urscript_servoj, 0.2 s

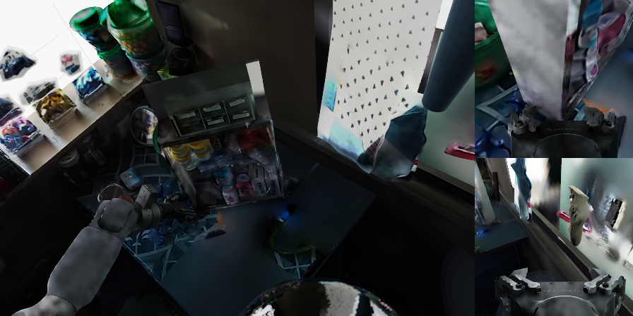R joints -144 47 112 122 54 -31 -50, 301 -449 285, 73 34 -59, 42 -91 0, 102. L joints 59 -25 -6 -79 -40 20 38, 544 384 25, 55 -45 -70, -63 -78 0, 80. Camera -5 -3 1038, 57 23 -79, 14 -97 -18
servoj([-2.5080, 0.8205, 1.9471, 2.1267, 0.9399, -0.5393, -0.8743]) # right
rq_move(0) # right
servoj([1.0238, -0.4340, -0.1059, -1.3825, -0.7045, 0.3515, 0.6586]) # left
rq_move(55) # left

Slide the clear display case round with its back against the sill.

servoj([1.0227, -0.4505, -0.1138, -1.3604, -0.7115, 0.3260, 0.6538]) # left
rq_move(57) # left
